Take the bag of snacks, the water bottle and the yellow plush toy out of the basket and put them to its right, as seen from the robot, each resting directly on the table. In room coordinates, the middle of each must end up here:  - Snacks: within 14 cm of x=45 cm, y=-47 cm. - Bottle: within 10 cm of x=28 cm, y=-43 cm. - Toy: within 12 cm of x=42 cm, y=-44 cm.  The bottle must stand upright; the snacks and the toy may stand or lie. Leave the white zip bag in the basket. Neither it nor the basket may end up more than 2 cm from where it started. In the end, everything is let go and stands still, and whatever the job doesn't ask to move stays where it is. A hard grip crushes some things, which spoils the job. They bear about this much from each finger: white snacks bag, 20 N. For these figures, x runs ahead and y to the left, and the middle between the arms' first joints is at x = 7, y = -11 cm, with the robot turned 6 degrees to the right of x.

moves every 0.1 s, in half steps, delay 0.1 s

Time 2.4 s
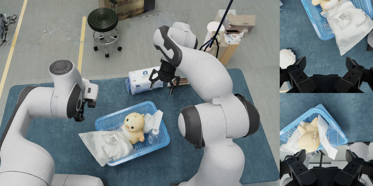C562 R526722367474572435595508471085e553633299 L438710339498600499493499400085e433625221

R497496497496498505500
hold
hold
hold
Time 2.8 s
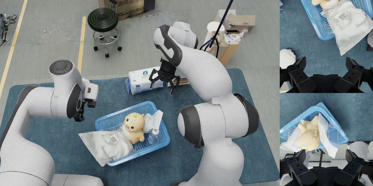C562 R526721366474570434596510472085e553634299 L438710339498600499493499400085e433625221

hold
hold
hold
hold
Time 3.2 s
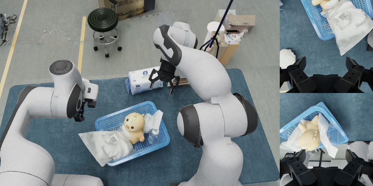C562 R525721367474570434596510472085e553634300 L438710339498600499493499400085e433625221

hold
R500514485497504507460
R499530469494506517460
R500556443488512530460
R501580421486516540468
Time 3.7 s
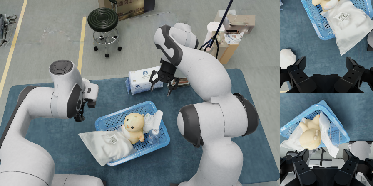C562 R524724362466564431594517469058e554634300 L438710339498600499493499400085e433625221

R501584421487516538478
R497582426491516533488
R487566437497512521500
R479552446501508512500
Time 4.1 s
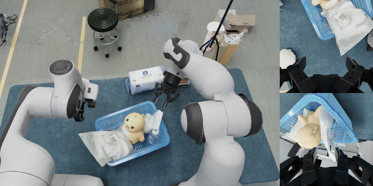C562 R525734353452552429588529462041e556635301 L438710339498600499493499400085e433625221

R472542450505506504500
R467536452506504501500
R466530454507504499500
R468526454507502499500
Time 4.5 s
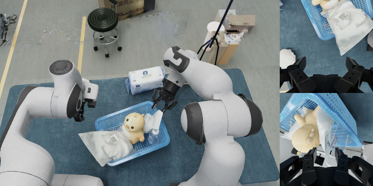C562 R521740348449549429586532460041e556634301 L438710339498600499493499400085e433625221

R479518464508502497500
R488512474508502497500
R495506482508504497500
R497504488508504497500
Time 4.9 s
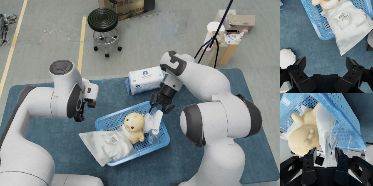C562 R519742345450550429586532461041e555633299 L438710339498600499493499400085e433625221

R498504490508504497500
R498504490506502496500
R496502489
R498500490
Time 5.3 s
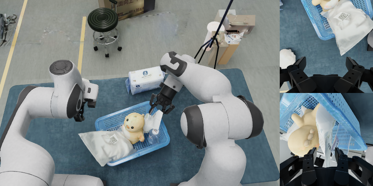C562 R519742344450552431586532461041e555632298 L438710339498600499493499400085e433625221

R501500494
hold
R504502502
R503502503
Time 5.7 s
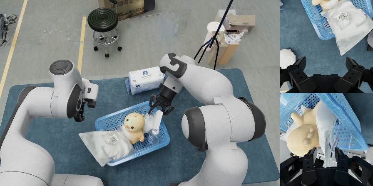C562 R518742343449553432586532461041e555631296 L438710339498600499493499400085e433625221

R503502503
hold
hold
hold
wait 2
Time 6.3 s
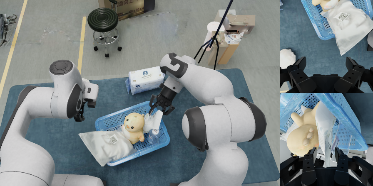C562 R518742343449552432586532461041e556631296 L438710339498600499493499400085e433625221

hold
hold
hold
hold
hold
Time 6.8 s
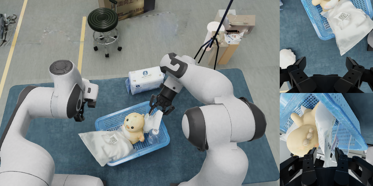C562 R519742344450553432586532461041e556631296 L438710339498600499493499400085e433625221

hold
hold
hold
hold
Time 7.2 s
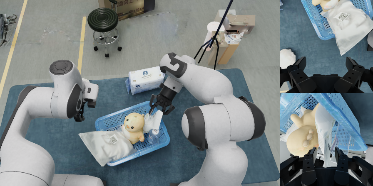C562 R519742344450553431587531461041e555632297 L438710339498600499493499400085e433625221

hold
R499498497499500502474
R499498497499500502474
R499498497499500502477
R499498497499500502487
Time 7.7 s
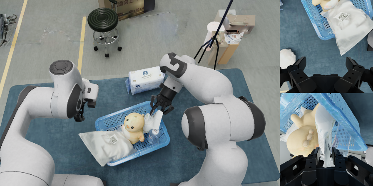C562 R519742344450553431587531461018e555632297 L438710339498600499493499400085e433625221

hold
R499498497
R499496497
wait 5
R503478503
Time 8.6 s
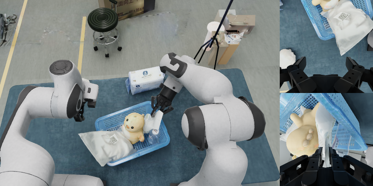C562 R519742344450552431587531461015e556632297 L438710339498600499493499400085e433625221

R506456507
R514422513
R518392517
R524374520
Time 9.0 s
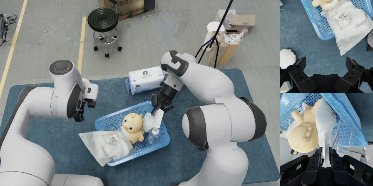C562 R519735345449550430586533461015e556631295 L438710339498600499493499400085e433625221

R528366521504502495500
R536370523505502494500
R539378525503502493500
R556406530501502494500
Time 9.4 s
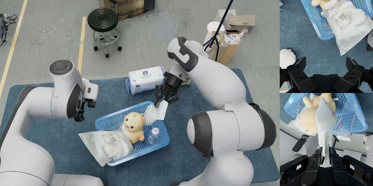C562 R523715348449551431586534461015e558627290 L438710339498600499493499400085e433625221

R572432535501502494500
R570464534501502494500
R563486531
R539502525
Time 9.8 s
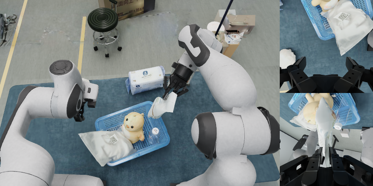C562 R532705352448552432585533460015e561627289 L438710339498600499493499400085e433625221

R521508516
R508510510
R505508509
R506506507
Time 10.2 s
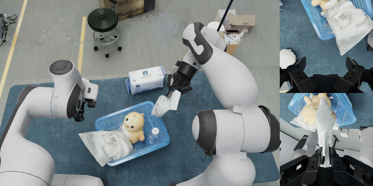C562 R534706353448551432585533459015e561628290 L438710339498600499493499400085e433625221

R506504507
R504504506
R501504503
hold
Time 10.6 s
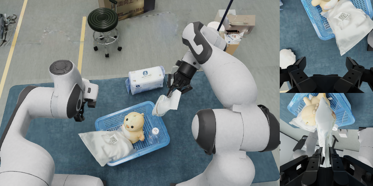C562 R535706354449552432586532460015e561628291 L438710339498600499493499400085e433625221

hold
hold
hold
hold
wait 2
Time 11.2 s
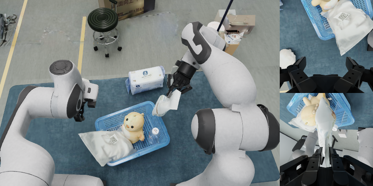C562 R535706354450552431586532461015e561628291 L438710339498600499493499400085e433625221

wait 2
R520500496507502503500
R538500493515504505500
R579504486532510508500
R611510479548516511500
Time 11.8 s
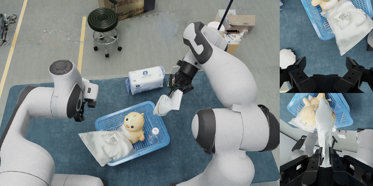C562 R540707354449554434586535463015e562627289 L438710339498600499493499400085e433625221

R631530468560520514500
R637548460567522518500
R624576456569522517500
R610600456569522517500
